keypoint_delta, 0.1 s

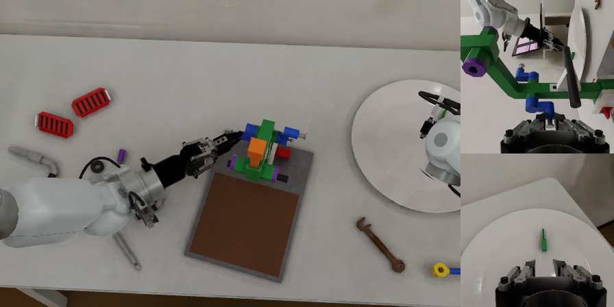R 437 1023 520, 25 82 51, 89 1 -45, 31. L 14 952 473, 87 1 49, -1 100 0, 16. Camera 1092, 0 91 42, 100 0 0

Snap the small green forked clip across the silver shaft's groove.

R502503505498501503506500499 L500500500500485500500516500
